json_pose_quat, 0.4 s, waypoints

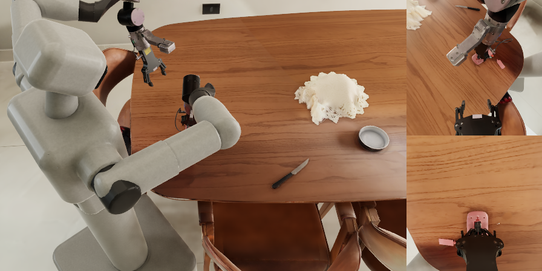R 424 63 33, 10 12 -99, 76 -65 0, 0. L 404 264 157, 8 -33 -94, -97 -25 0, 70. Camera -85 -644 1162, 37 46 -81, 78 -62 0
{"right": {"position": [0.424, 0.063, 0.033], "rotation": [0.034, -0.905, -0.418, -0.070], "gripper": 0.000}, "left": {"position": [0.404, 0.264, 0.157], "rotation": [0.109, 0.779, -0.602, 0.137], "gripper": 0.070}}

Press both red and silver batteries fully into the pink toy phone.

{"right": {"position": [0.422, 0.061, 0.022], "rotation": [0.033, -0.905, -0.418, -0.068]}, "left": {"position": [0.403, 0.264, 0.157], "rotation": [0.108, 0.779, -0.602, 0.136], "gripper": 0.071}}
